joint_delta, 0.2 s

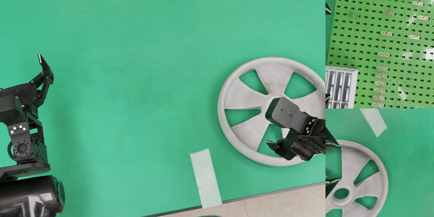R joints 1 -61 13 -128 -21 60 30, 428 -292 137, 46 29 -84, 77 -60 21, 45. L joints -9 3 -1 -90 9 1 5, 641 254 260, 99 8 13, 6 -99 11, 107. Camera 27 32 1233, 42 -7 -91, -15 -99 0

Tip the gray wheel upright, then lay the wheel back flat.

R337467681526578555617499
